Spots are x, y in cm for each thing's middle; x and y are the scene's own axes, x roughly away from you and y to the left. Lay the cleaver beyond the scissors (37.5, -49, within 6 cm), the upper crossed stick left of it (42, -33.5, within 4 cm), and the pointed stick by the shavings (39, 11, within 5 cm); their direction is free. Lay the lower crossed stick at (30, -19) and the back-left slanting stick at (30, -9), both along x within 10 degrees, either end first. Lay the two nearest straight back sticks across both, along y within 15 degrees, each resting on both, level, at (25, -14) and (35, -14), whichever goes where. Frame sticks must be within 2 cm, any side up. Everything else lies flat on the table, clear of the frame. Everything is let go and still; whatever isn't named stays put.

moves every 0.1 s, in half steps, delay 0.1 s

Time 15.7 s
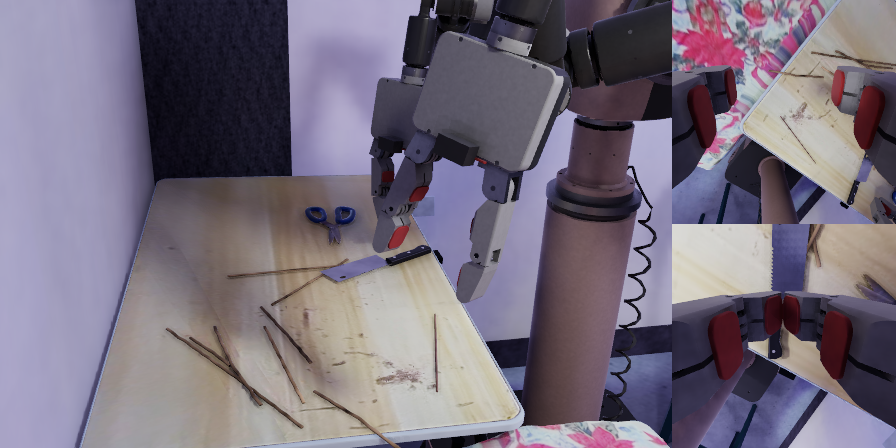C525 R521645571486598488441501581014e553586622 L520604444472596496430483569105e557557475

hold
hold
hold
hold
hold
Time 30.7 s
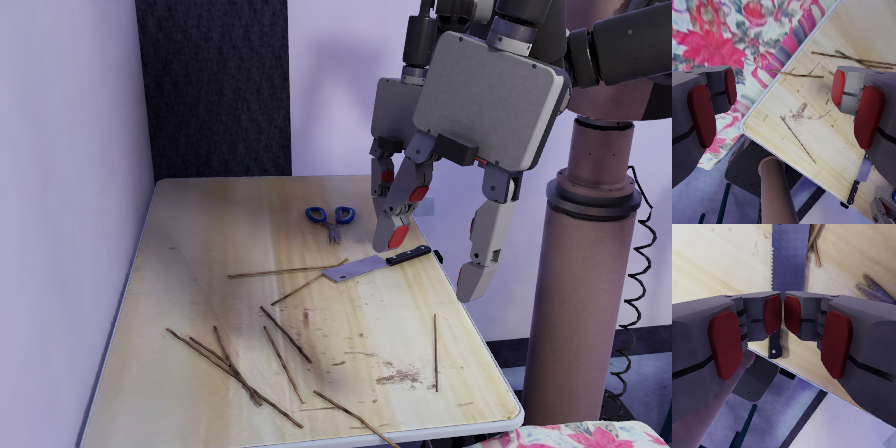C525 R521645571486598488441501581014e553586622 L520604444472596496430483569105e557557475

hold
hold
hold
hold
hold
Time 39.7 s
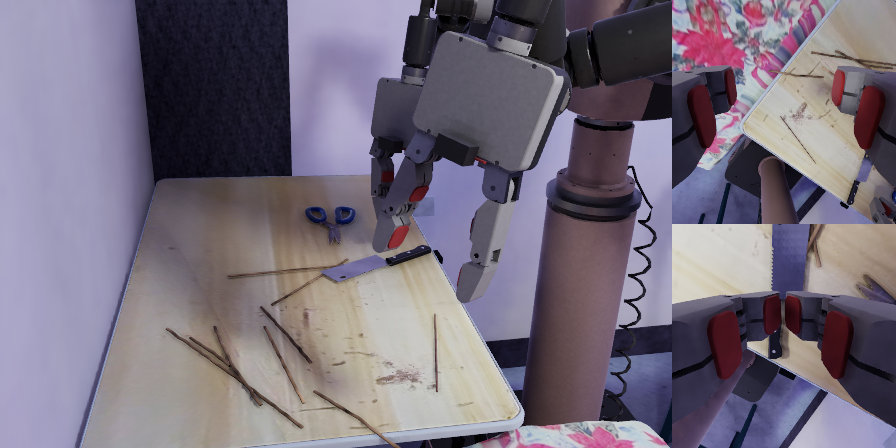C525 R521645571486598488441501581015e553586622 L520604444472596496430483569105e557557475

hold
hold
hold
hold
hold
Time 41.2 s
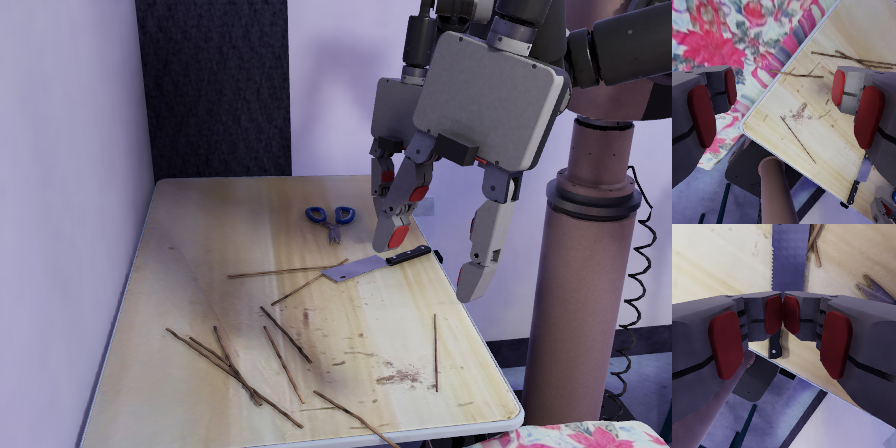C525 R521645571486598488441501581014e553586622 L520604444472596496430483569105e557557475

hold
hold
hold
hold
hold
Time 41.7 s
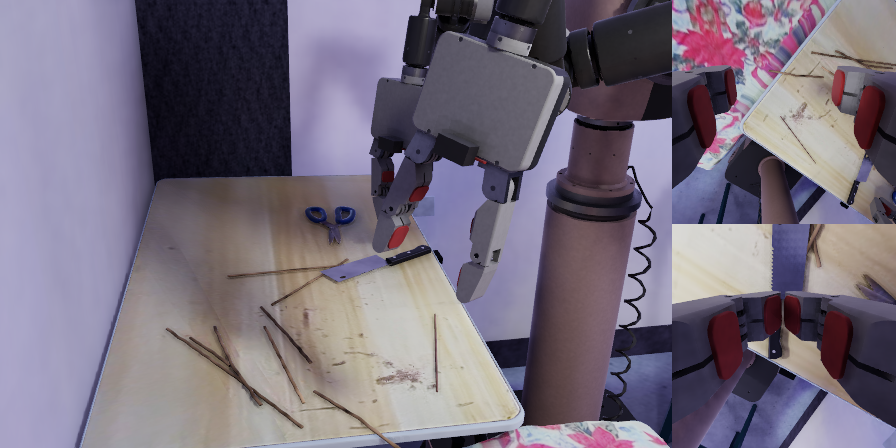C525 R521645571486598488441501581015e553586622 L520604444472596496430483569105e557557475

hold
hold
hold
hold
hold
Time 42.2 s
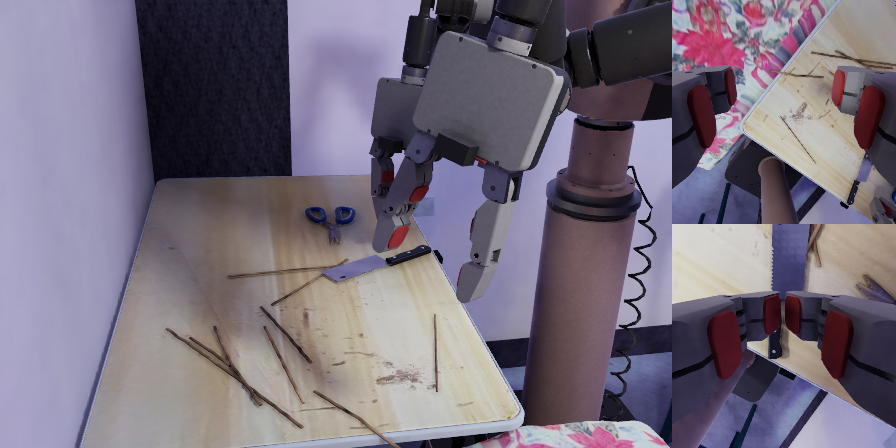C525 R521645571486598488441501581016e553586622 L520604444472596496430483569105e557557475

hold
hold
hold
hold
hold
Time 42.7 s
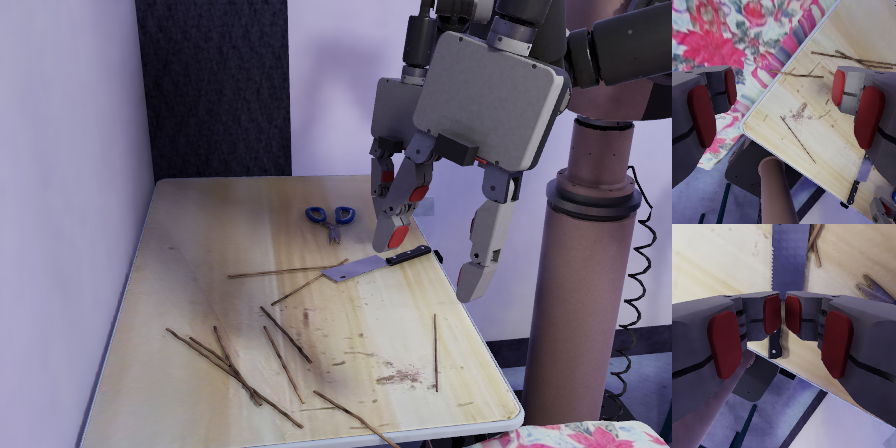C525 R521645571486598488441501581015e553586622 L520604444472596496430483569105e557557475

hold
hold
hold
hold
hold
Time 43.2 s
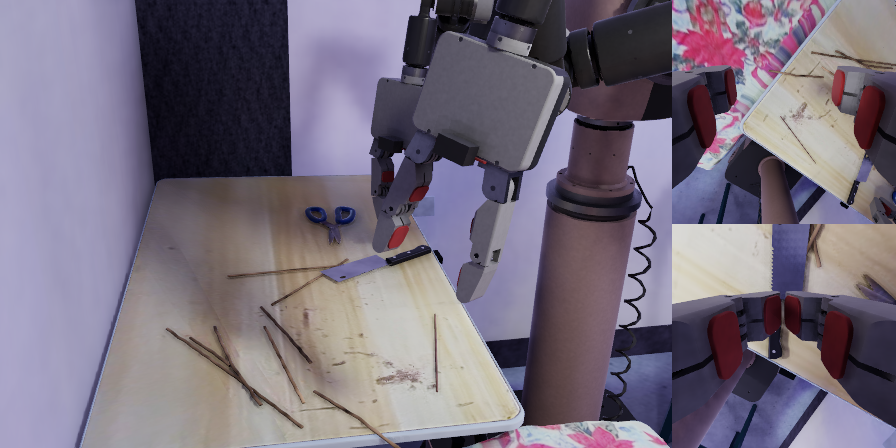C525 R521645571486598488441501581014e553586622 L520604444472596496430483569105e557557475

hold
hold
hold
hold
hold
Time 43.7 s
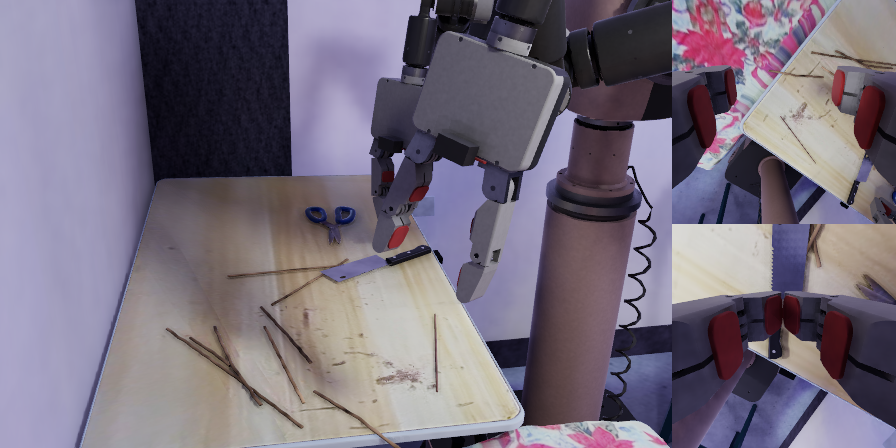C525 R521645571486598488441501581014e553586622 L520604444472596496430483569105e557557475

hold
hold
hold
hold
hold
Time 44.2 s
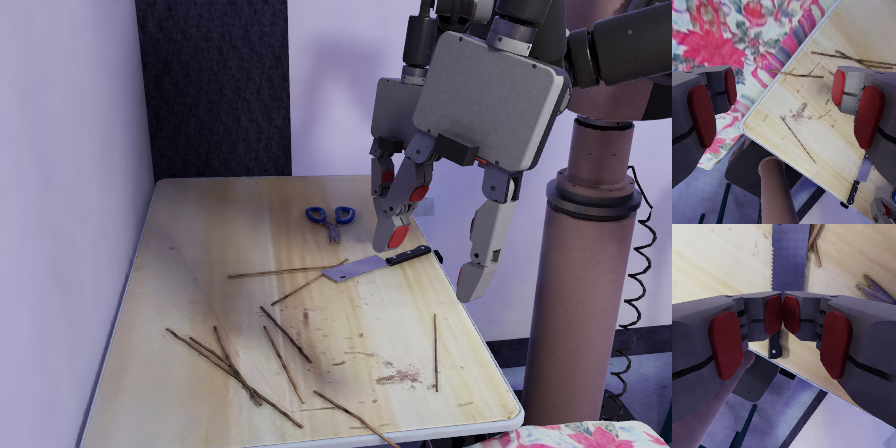C525 R521645571486598488441501581014e553586622 L520604444472596496430483569105e557557475

hold
hold
hold
hold
hold
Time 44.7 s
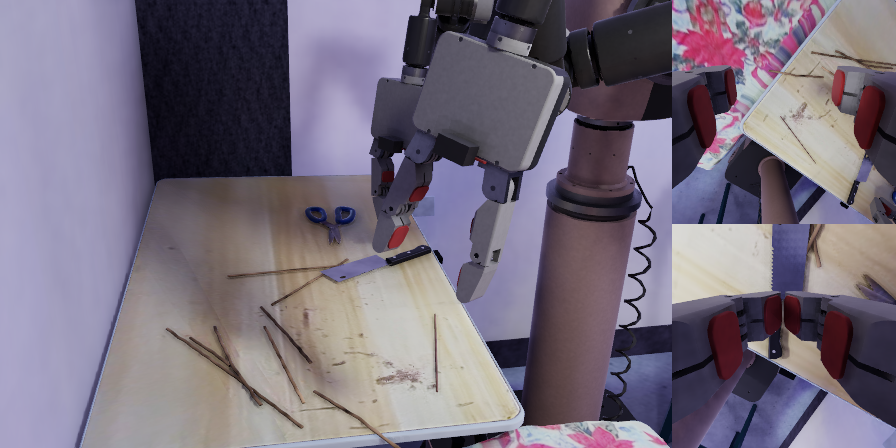C525 R521645571486598488441501581015e553586622 L520604444472596496430483569105e557557475

hold
hold
hold
hold
hold
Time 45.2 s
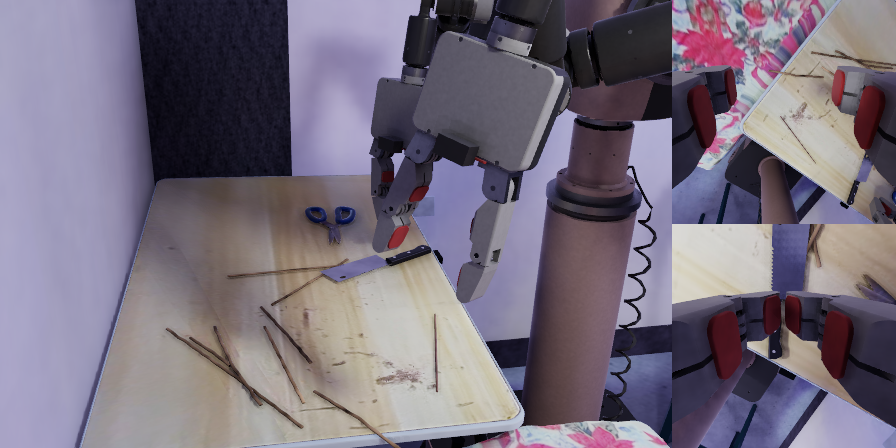C525 R521645571486598488441501581016e553586622 L520604444472596496430483569105e557557475

hold
hold
hold
hold
hold
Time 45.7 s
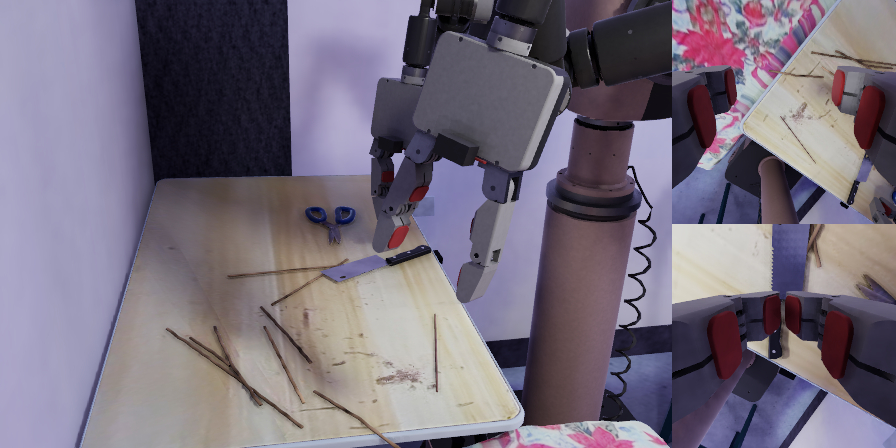C525 R521645571486598488441501581015e553586622 L520604444472596496430483569105e557557475

hold
hold
hold
hold
hold
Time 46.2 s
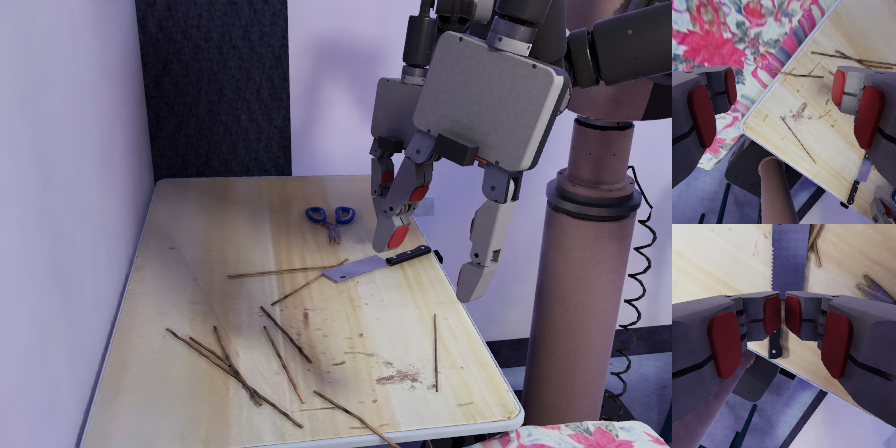C525 R521645571486598488441501581014e553586622 L520604444472596496430483569105e557557475

hold
hold
hold
hold
hold
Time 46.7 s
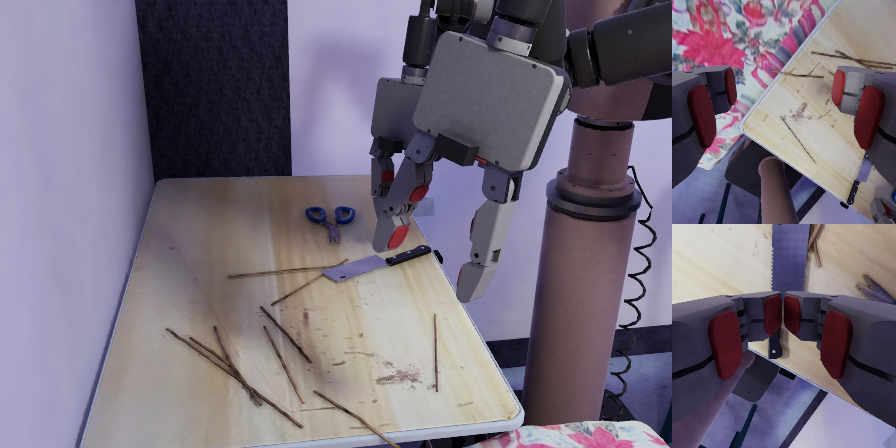C525 R521645571486598488441501581014e553586622 L520604444472596496430483569105e557557475

hold
hold
hold
hold
hold
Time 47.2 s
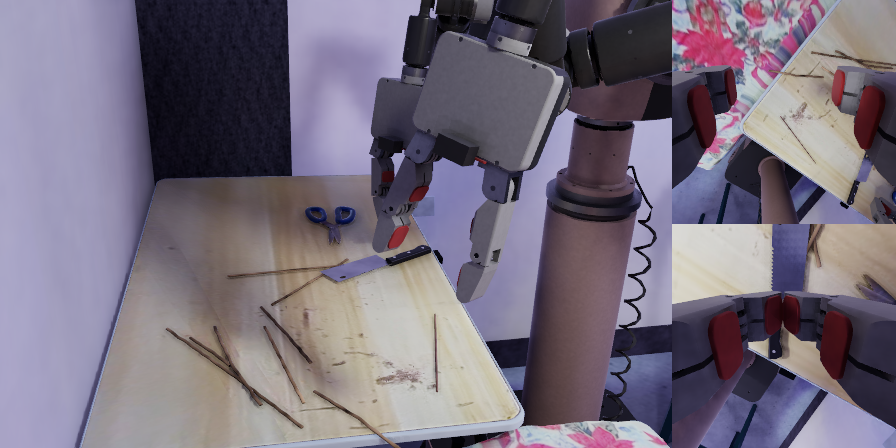C525 R521645571486598488441501581014e553586622 L520604444472596496430483569105e557557475

hold
hold
hold
hold
hold
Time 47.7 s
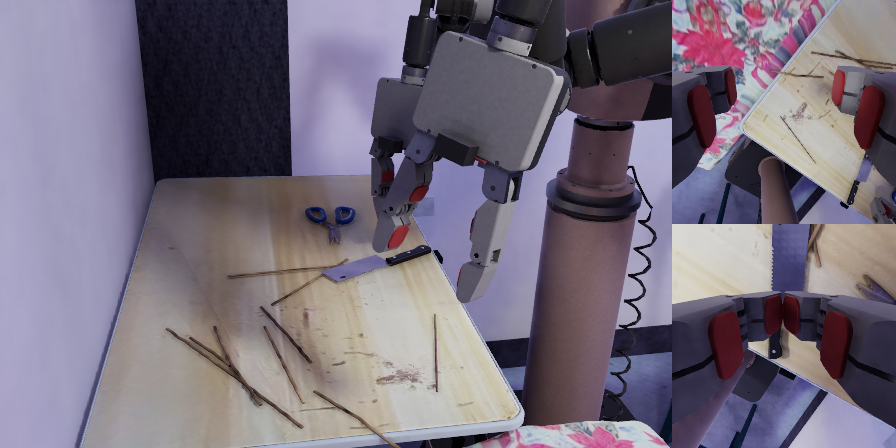C525 R521645571486598488441501581015e553586622 L520604444472596496430483569105e557557475

hold
hold
hold
hold
hold
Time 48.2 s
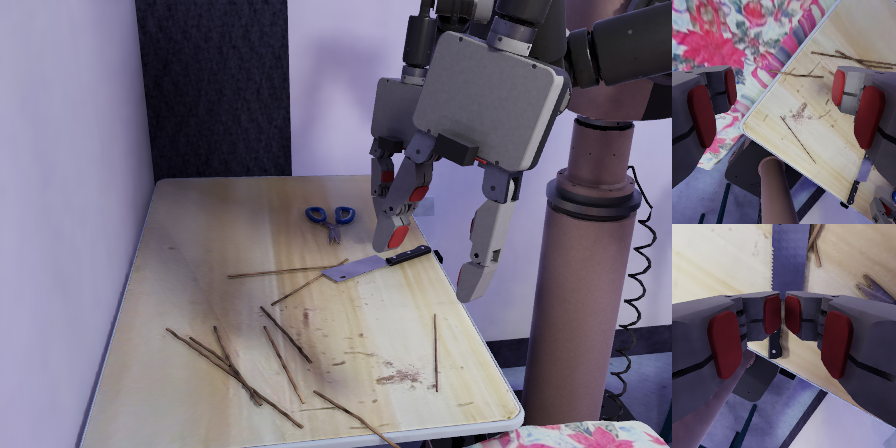C525 R521645571486598488441501581015e553586622 L520604444472596496430483569105e557557475

hold
hold
hold
hold
hold
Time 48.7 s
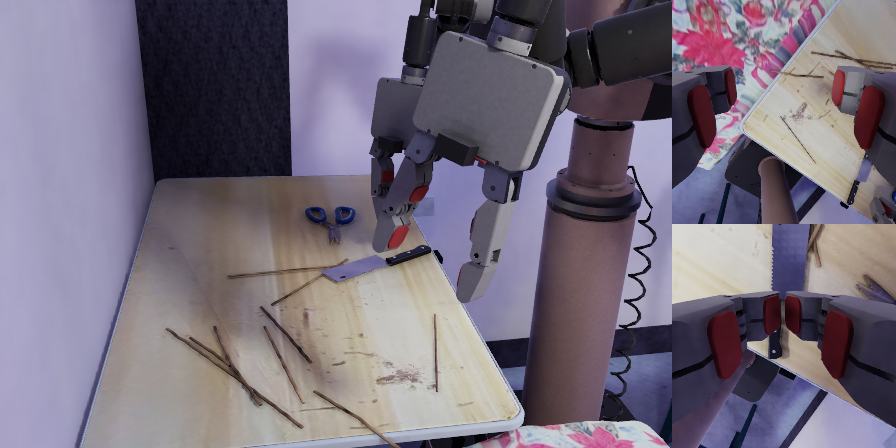C525 R521645571486598488441501581016e553586622 L520604444472596496430483569105e557557475

hold
hold
hold
hold
hold
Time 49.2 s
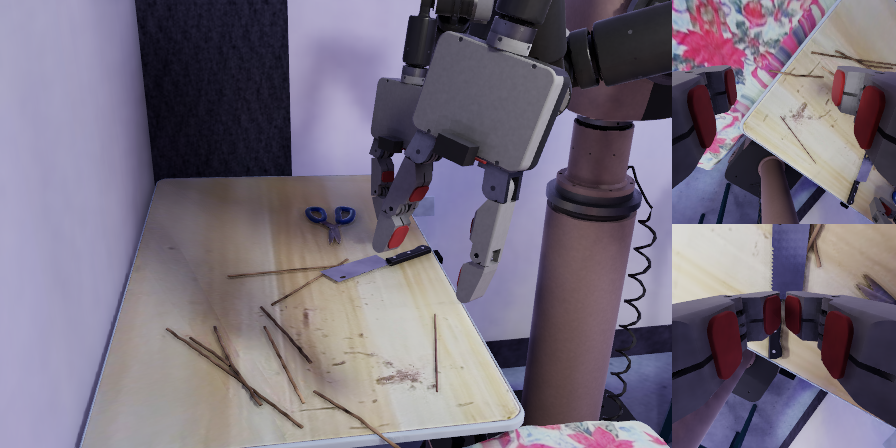C525 R521645571486598488441501581015e553586622 L520604444472596496430483569105e557557475

hold
hold
hold
hold
hold
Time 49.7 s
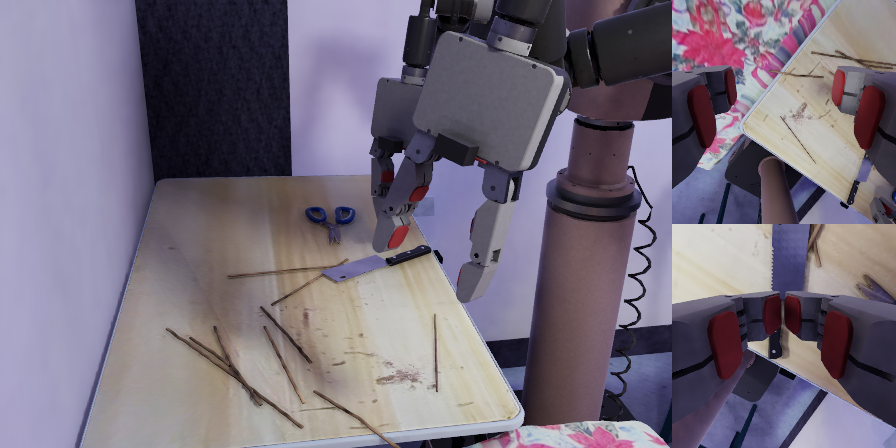C525 R521645571486598488441501581014e553586622 L520604444472596496430483569105e557557475

hold
hold
hold
hold
hold
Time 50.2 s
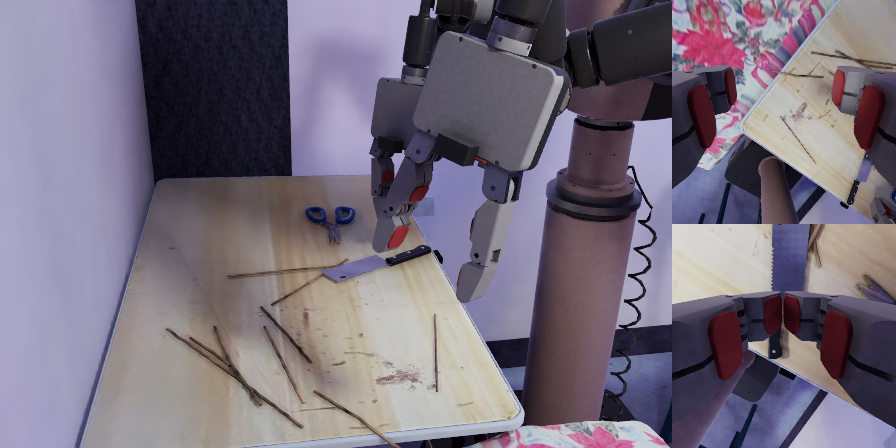C525 R521645571486598488441501581014e553586622 L520604444472596496430483569105e557557475

hold
hold
hold
hold
hold
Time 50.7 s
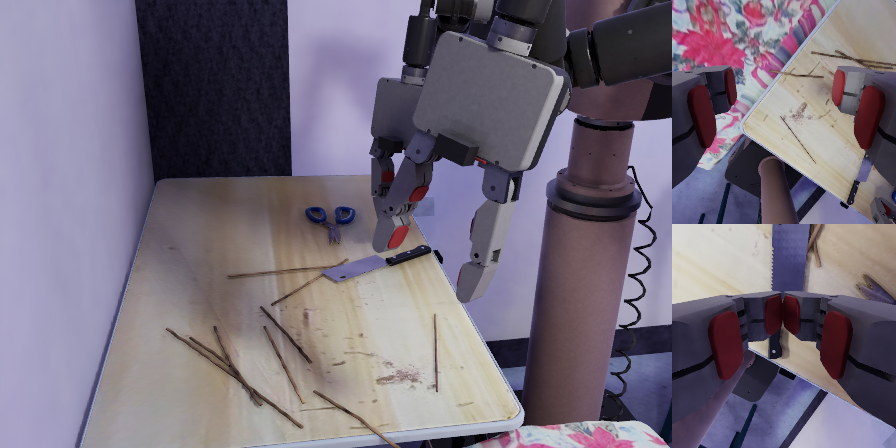C525 R521645571486598488441501581014e553586622 L520604444472596496430483569105e557557475

hold
hold
hold
hold
hold
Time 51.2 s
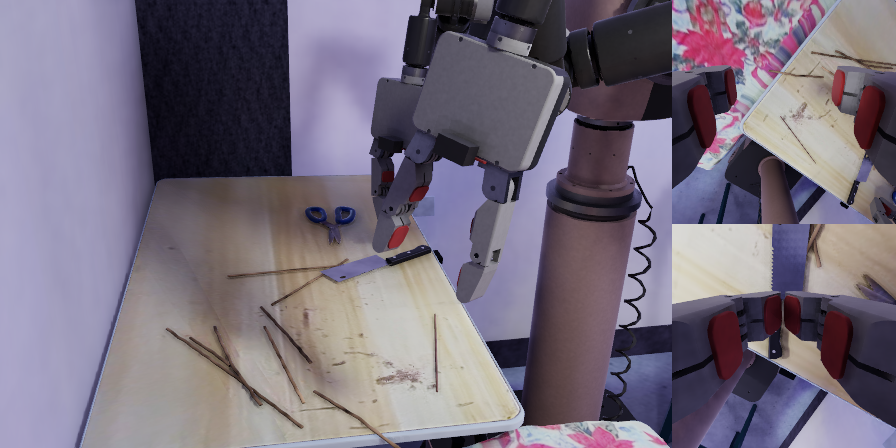C525 R521645571486598488441501581015e553586622 L520604444472596496430483569105e557557475

hold
hold
hold
hold
hold
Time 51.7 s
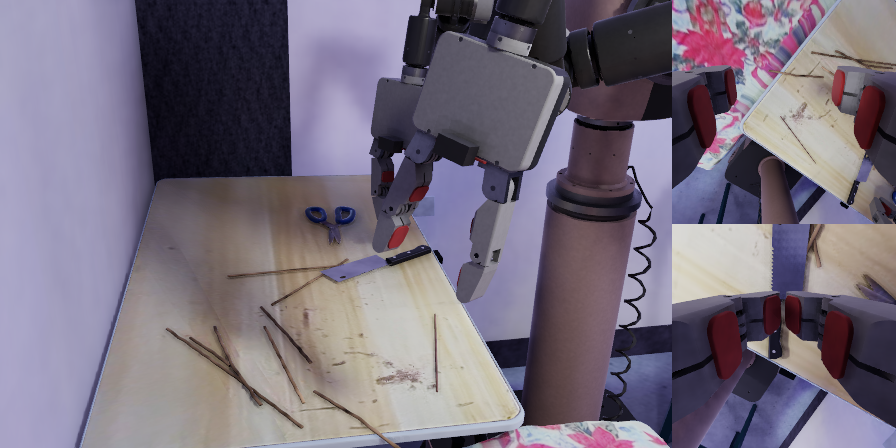C525 R521645571486598488441501581016e553586622 L520604444472596496430483569105e557557475

hold
hold
hold
hold
hold
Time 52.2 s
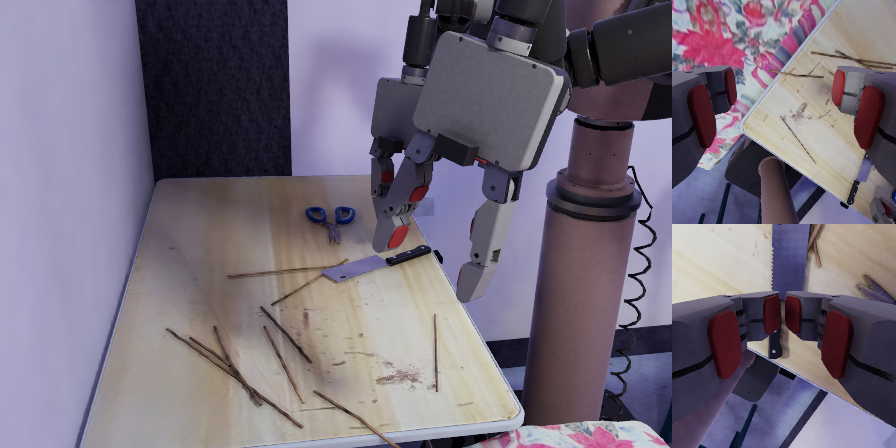C525 R521645571486598488441501581015e553586622 L520604444472596496430483569105e557557475

hold
hold
hold
hold
hold
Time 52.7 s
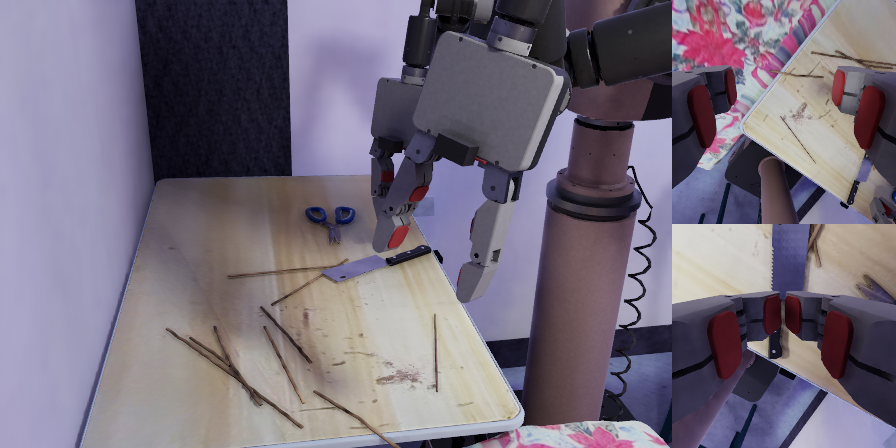C525 R521645571486598488441501581014e553586622 L520604444472596496430483569105e557557475

hold
hold
hold
hold
hold
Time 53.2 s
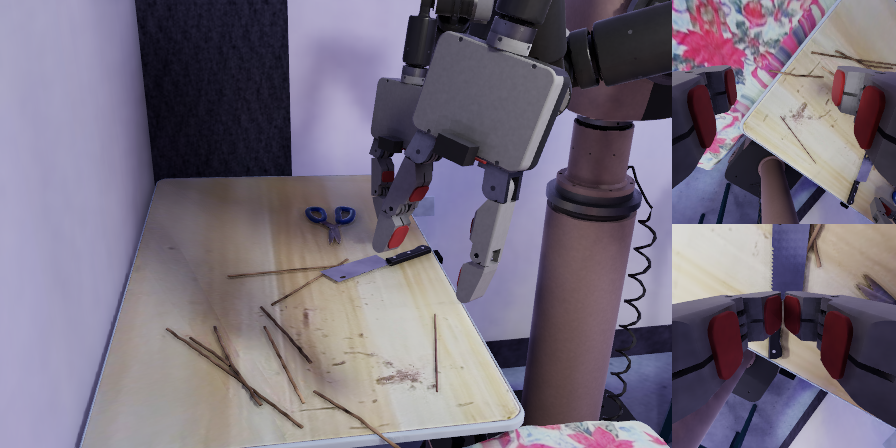C525 R521645571486598488441501581014e553586622 L520604444472596496430483569105e557557475

hold
hold
hold
hold
hold
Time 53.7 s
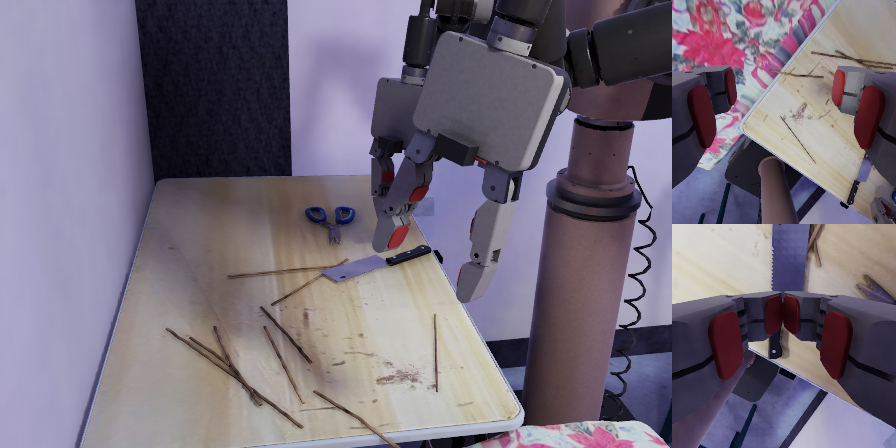C525 R521645571486598488441501581014e553586622 L520604444472596496430483569105e557557475

hold
hold
hold
hold
hold
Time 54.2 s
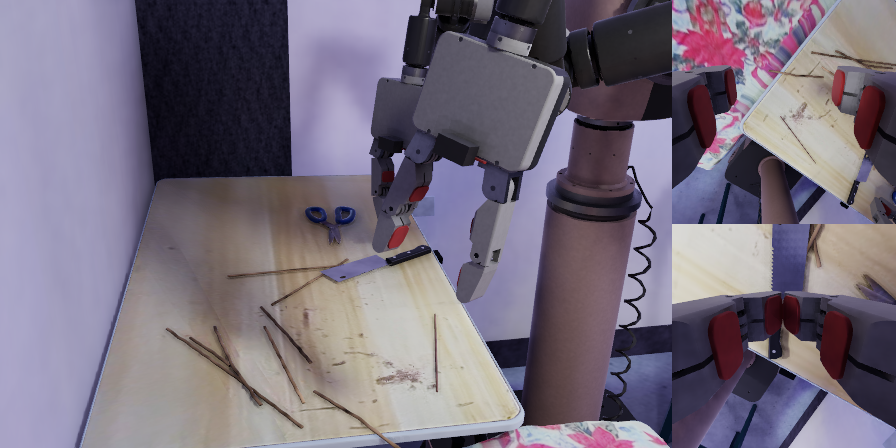C525 R521645571486598488441501581014e553586622 L520604444472596496430483569105e557557475

hold
hold
hold
hold
hold
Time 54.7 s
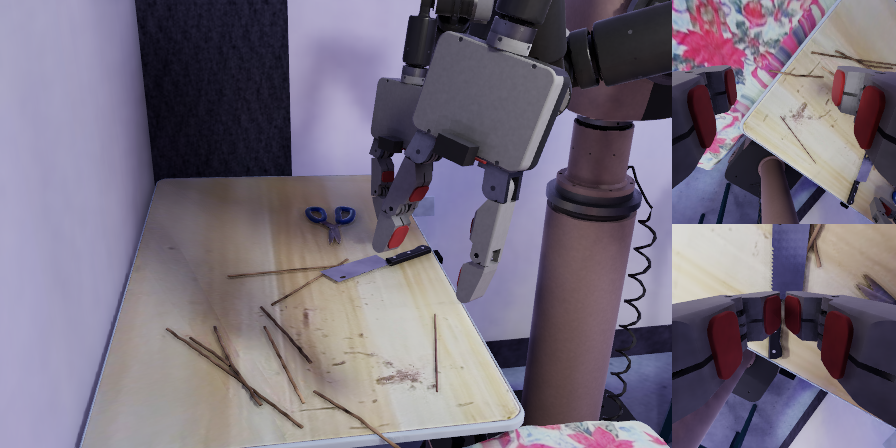C525 R521645571486598488441501581015e553586622 L520604444472596496430483569105e557557475

hold
hold
hold
hold
hold
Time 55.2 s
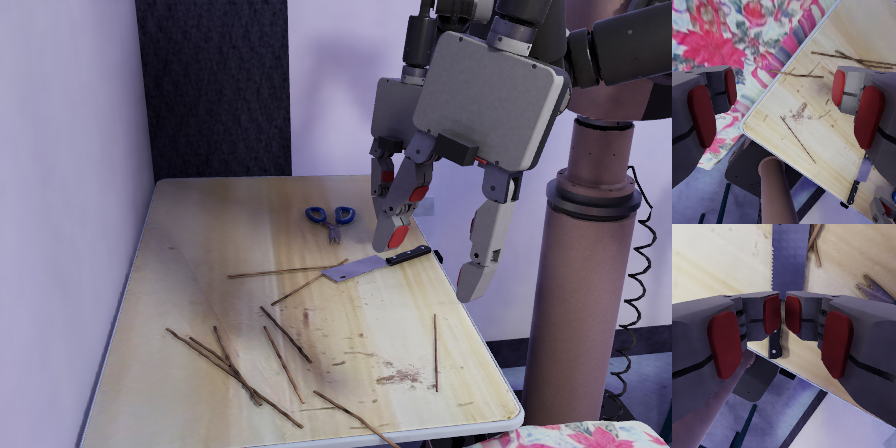C525 R521645571486598488441501581016e553586622 L520604444472596496430483569105e557557475

hold
hold
hold
hold
hold
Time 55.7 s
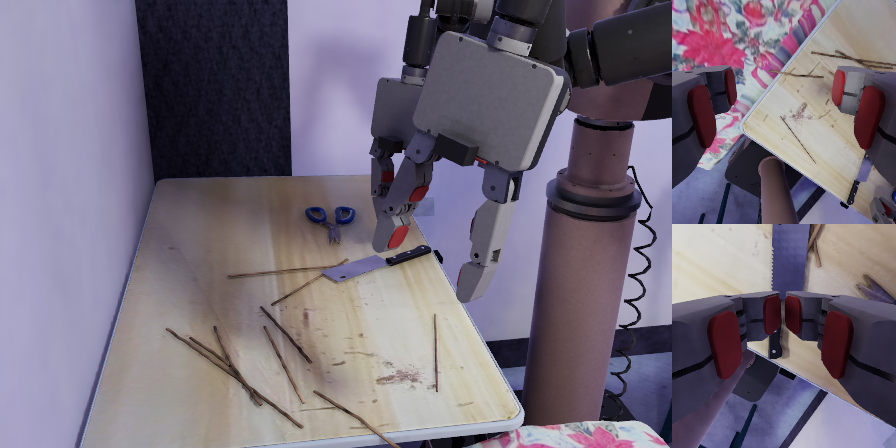C525 R521645571486598488441501581015e553586622 L520604444472596496430483569105e557557475

hold
hold
hold
hold
hold
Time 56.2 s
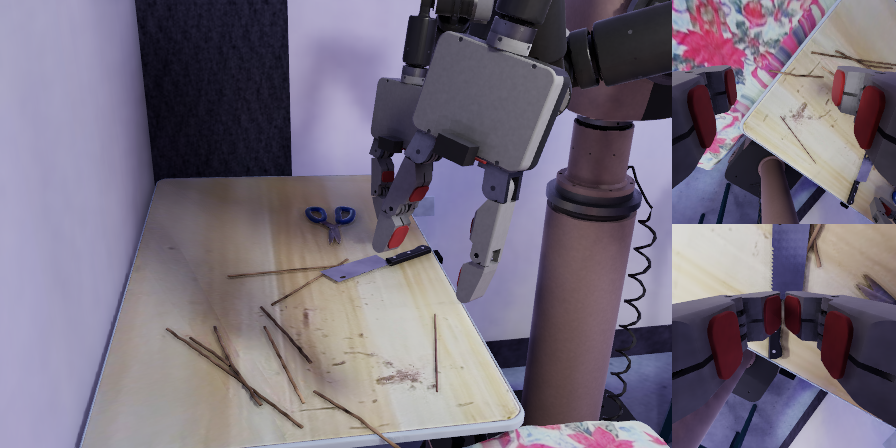C525 R521645571486598488441501581014e553586622 L520604444472596496430483569105e557557475

hold
hold
hold
hold
hold
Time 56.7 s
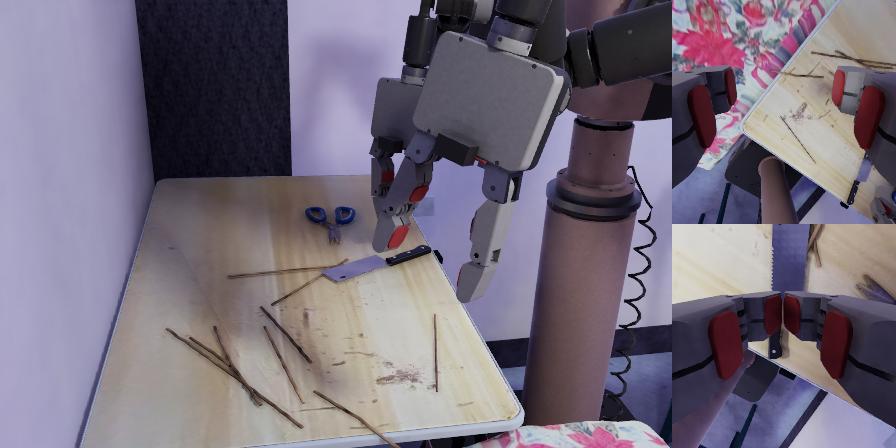C525 R521645571486598488441501581014e553586622 L520604444472596496430483569105e557557475

hold
hold
hold
hold
hold
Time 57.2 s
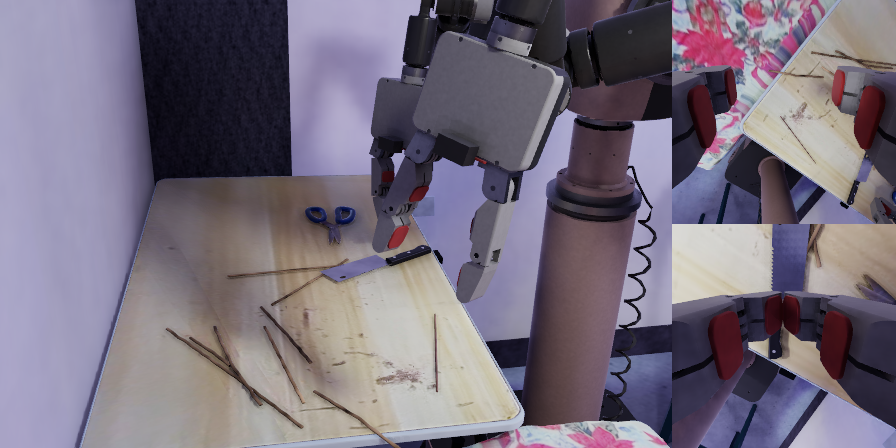C525 R521645571486598488441501581014e553586622 L520604444472596496430483569105e557557475

hold
hold
hold
R502510498502502496527
R506518497503502494527
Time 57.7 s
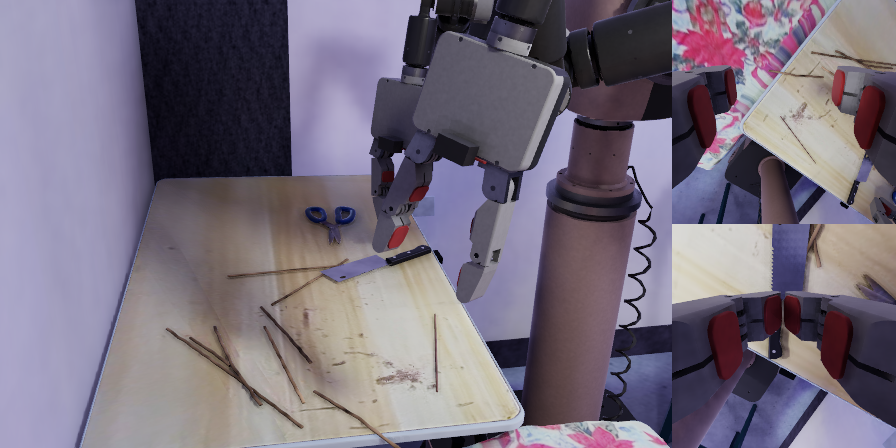C525 R521646571487598489441501581023e553586622 L520604444472596496430483569105e557557475

R508518497503502494508
R508518497503502494500e487494508
R506516499502502496506e484492512
R502514502502502496500
R502510500
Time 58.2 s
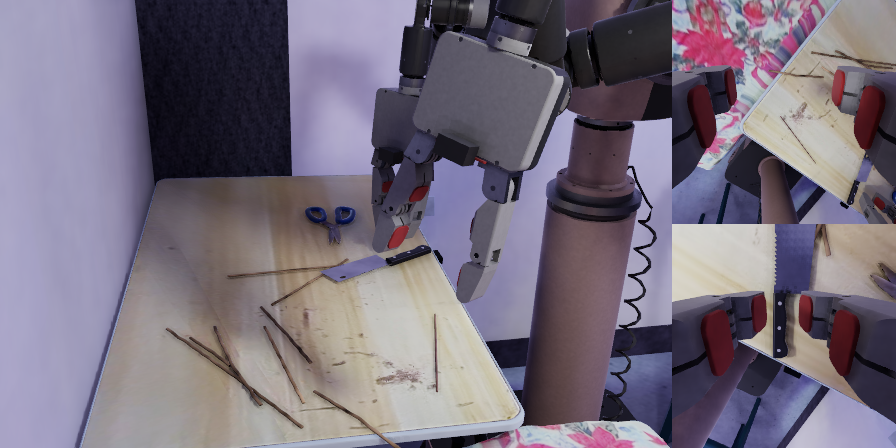C525 R523650570491599491443502582039e552585623 L520604444472596496430483569105e557557475

R504510499502502496500
R504510499
R504508499e489494509
R504508499500502498500e487492508
R500508502502502496500
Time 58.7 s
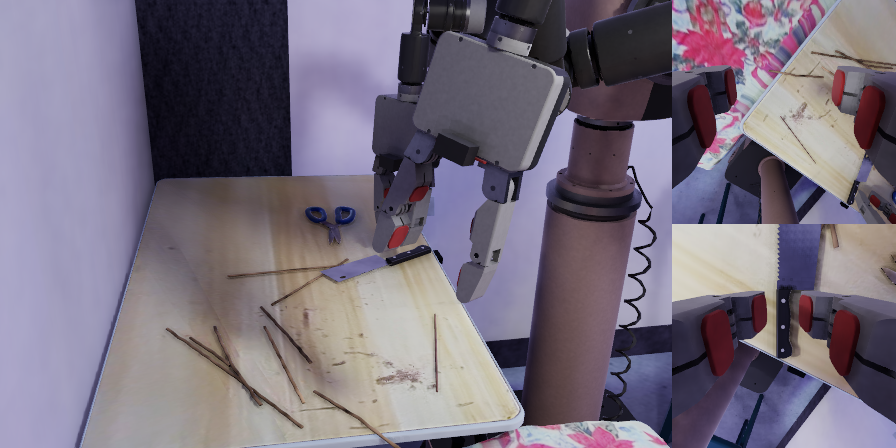C525 R524653570494600492444503583040e550584623 L520604444472596496430483569105e557557475

R502508500
R502506498
R502506498500500498500
R502506500
R502504500
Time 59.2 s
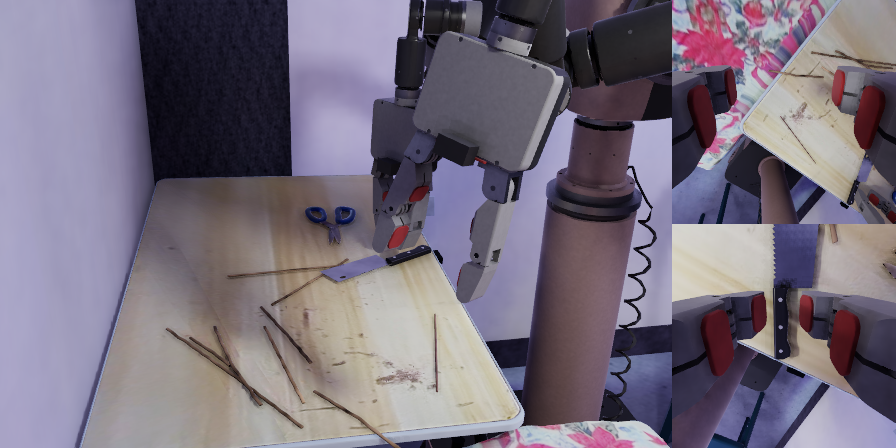C525 R524655570495600494445502584039e550583623 L520604444472596496430483569105e557557475

R502504498502502498500
R502504498e492490503
R502504498e491494507
R500504502
R502504500500500498500
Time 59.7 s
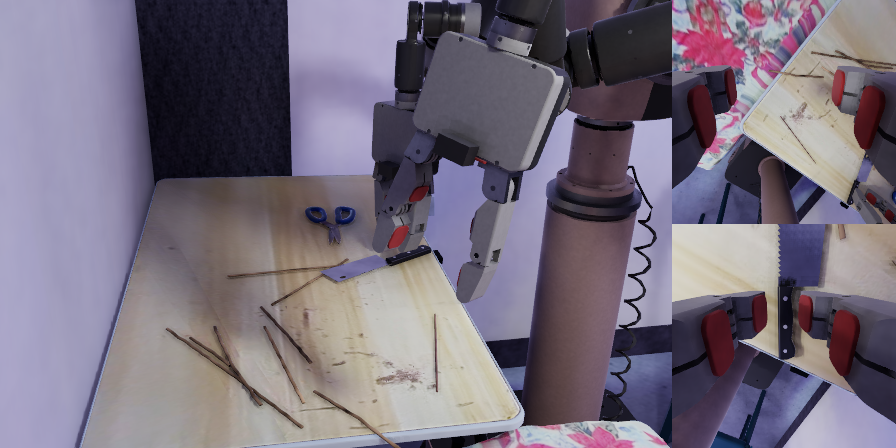C525 R525656569497600494445503584040e549582623 L520604444472596496430483569105e557557475

R502504498
R502504498
R502504500500502498500
R502506500
hold
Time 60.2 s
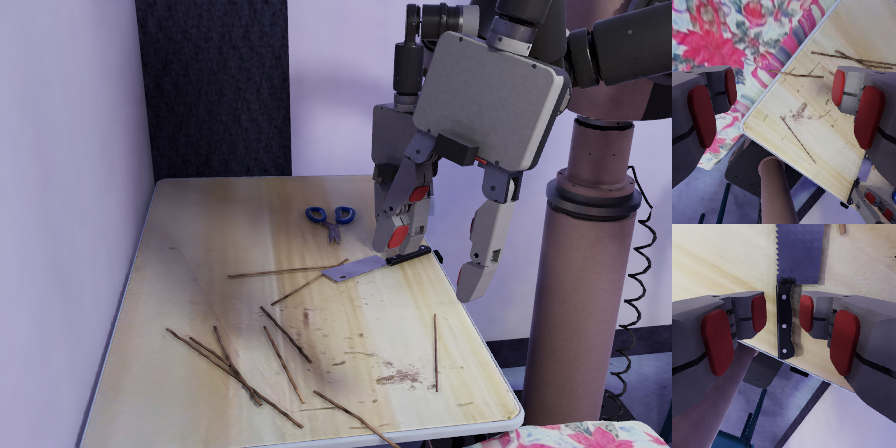C525 R525657570498600495446503584039e549582624 L520604444472596496430483569105e557557475

hold
hold
hold
hold
hold
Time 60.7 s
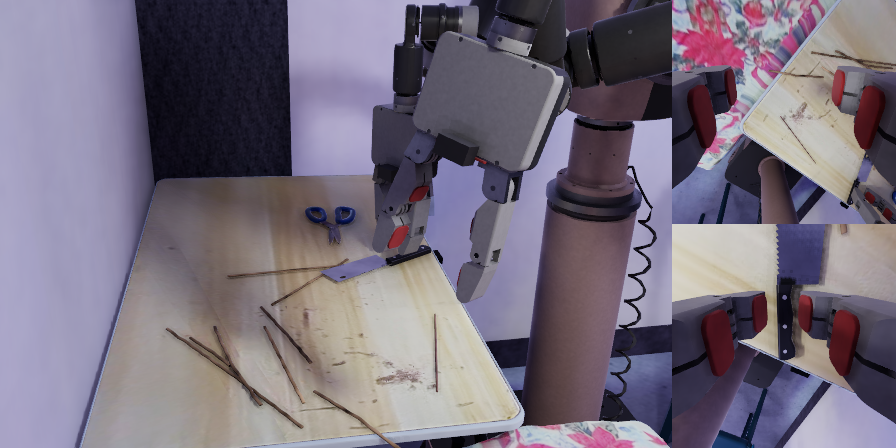C525 R525657570498600495447503584040e549582624 L520604444472596496430483569105e557557475

hold
hold
hold
hold
hold
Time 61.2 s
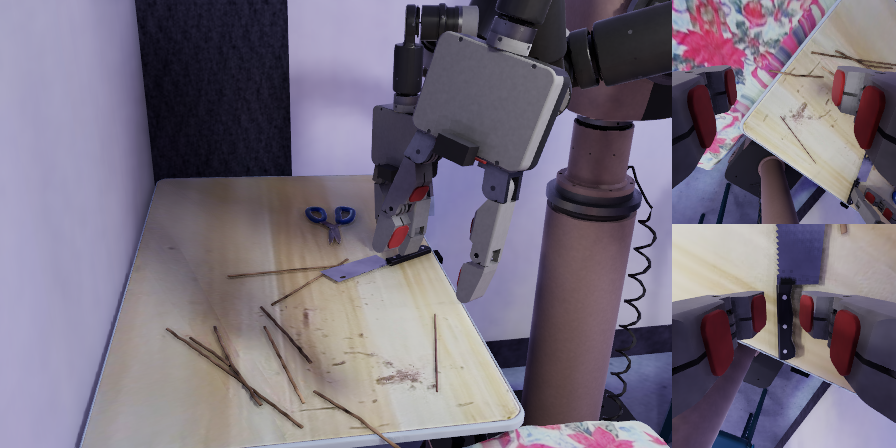C525 R525657570498600495447503584040e549582624 L520604444472596496430483569105e557557475

hold
hold
hold
hold
hold
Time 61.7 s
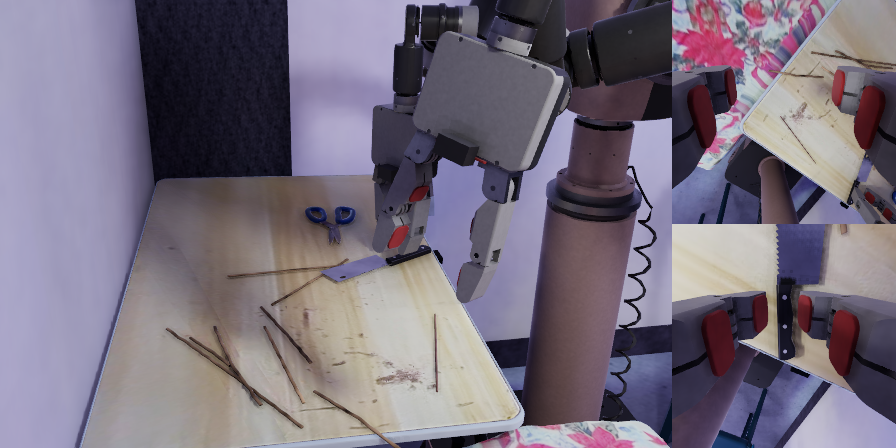C525 R525657570498600495447503584039e549582624 L520604444472596496430483569105e557557475

hold
hold
hold
hold
hold
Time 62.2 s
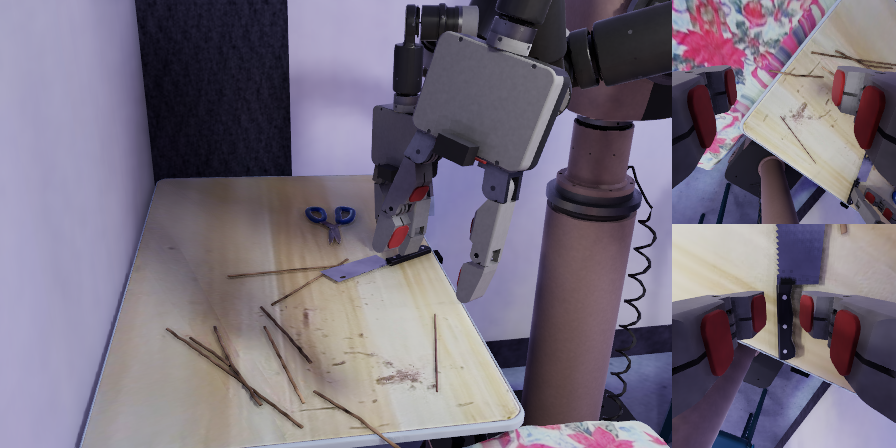C525 R525657570498600495447503584041e549582624 L520604444472596496430483569105e557557475

hold
hold
hold
hold
hold
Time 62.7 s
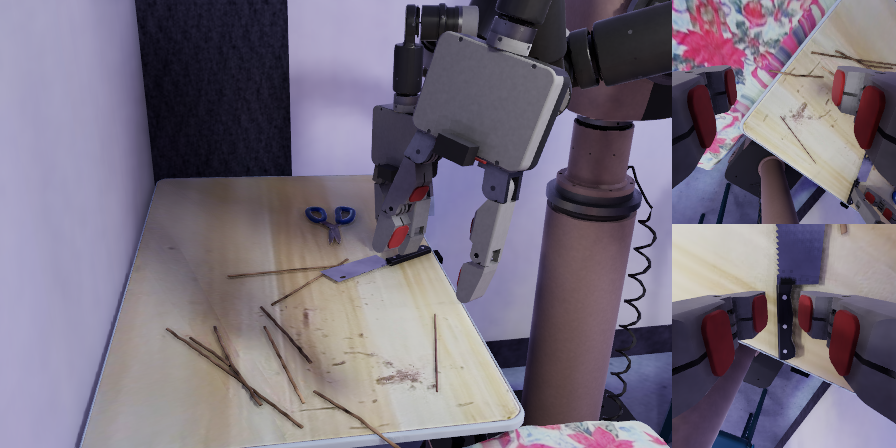C525 R525657570498600495447503584038e549582624 L520604444472596496430483569105e557557475

hold
hold
hold
hold
hold
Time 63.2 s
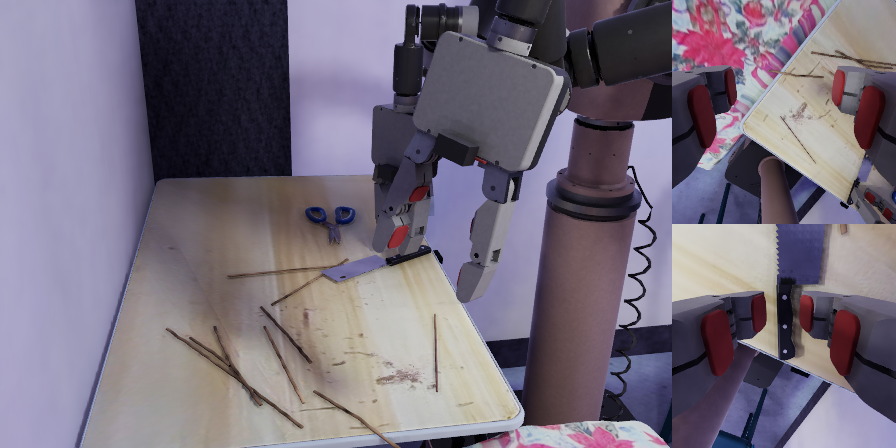C525 R525657570498600495447503584041e549582624 L520604444472596496430483569105e557557475

hold
hold
hold
hold
hold
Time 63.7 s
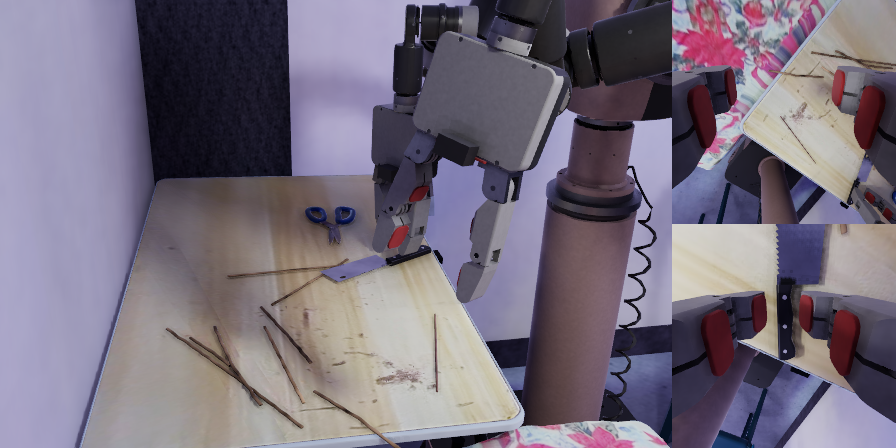C525 R525657570498600495447503584039e549582624 L520604444472596496430483569105e557557475

hold
hold
hold
hold
hold
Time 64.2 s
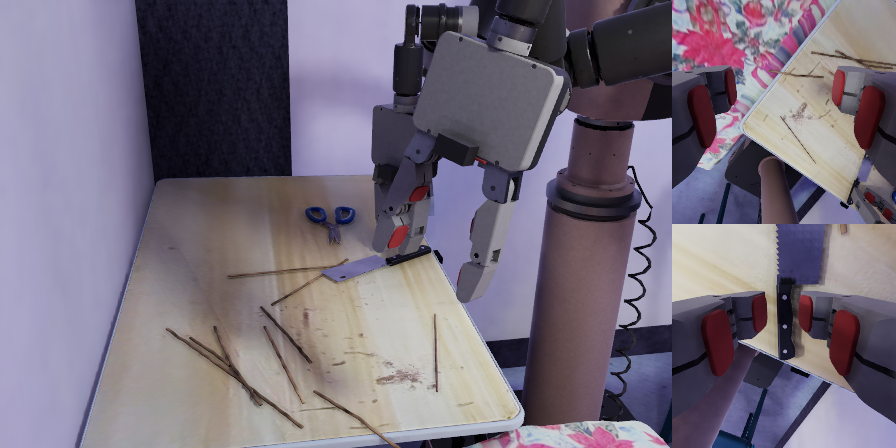C525 R525657570498600495447503584040e549582624 L520604444472596496430483569105e557557475

hold
hold
hold
hold
hold
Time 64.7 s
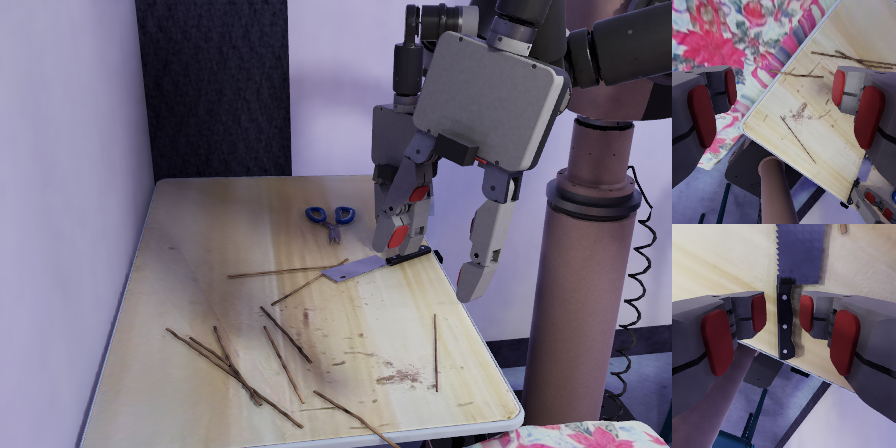C525 R525657570498600495447503584039e549582624 L520604444472596496430483569105e557557475

hold
hold
hold
hold
hold
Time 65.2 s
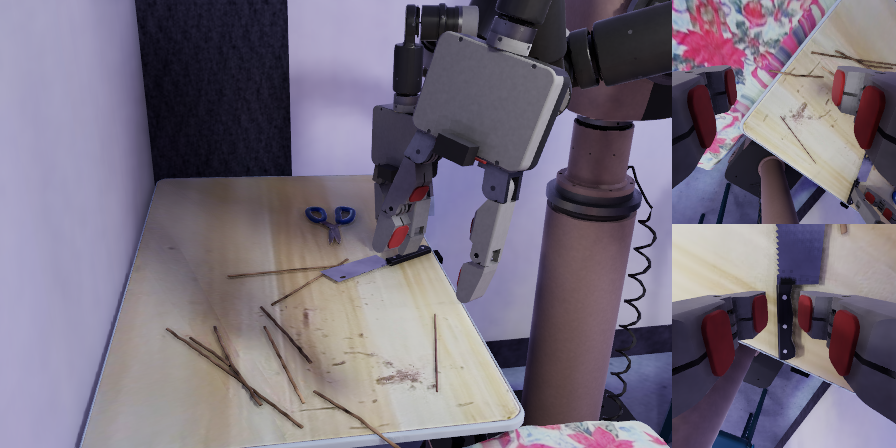C525 R525657570498600495447503584039e549582624 L520604444472596496430483569105e557557475

hold
hold
hold
hold
hold
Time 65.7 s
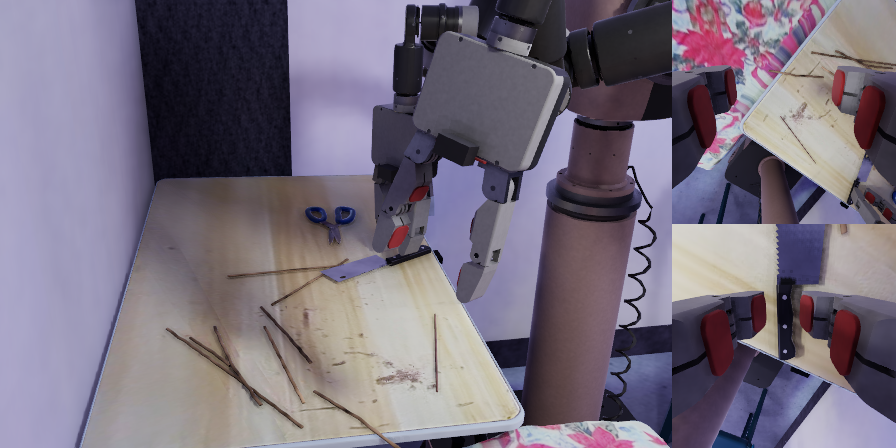C525 R525657570498600495447503584040e549582624 L520604444472596496430483569105e557557475

hold
hold
hold
hold
hold
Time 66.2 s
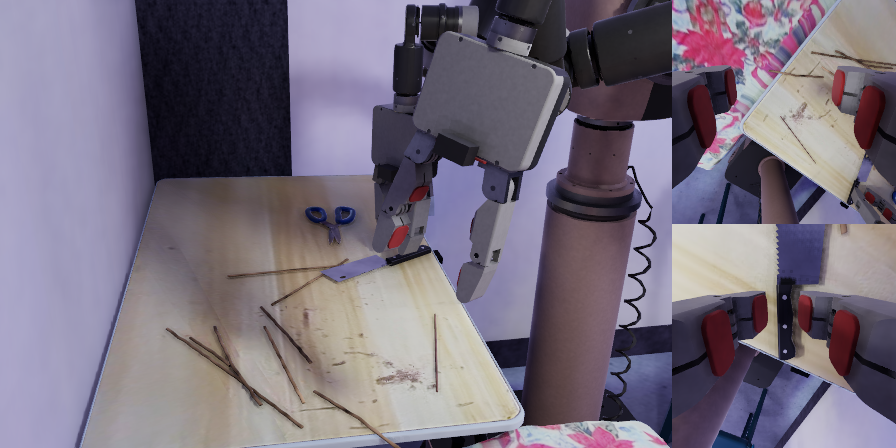C525 R525657570498600495447503584039e549582624 L520604444472596496430483569105e557557475

hold
hold
hold
hold
hold
